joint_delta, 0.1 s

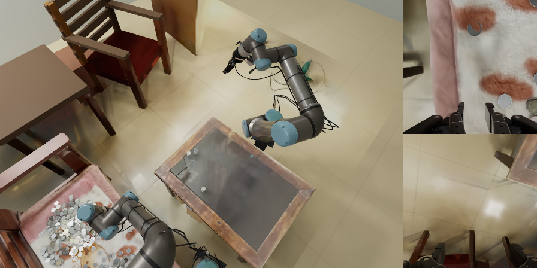R joints 46 -126 111 -96 -70 -42, 380 -533 428, 48 1 -88, -3 100 -1, 88. L joints 80 -66 105 -131 -97 8, 595 471 59, 1 -13 -99, 32 94 -12, 32. Camera 51 436 1373, 23 -44 -87, -89 -46 0

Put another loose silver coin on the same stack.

L533531474515506534499
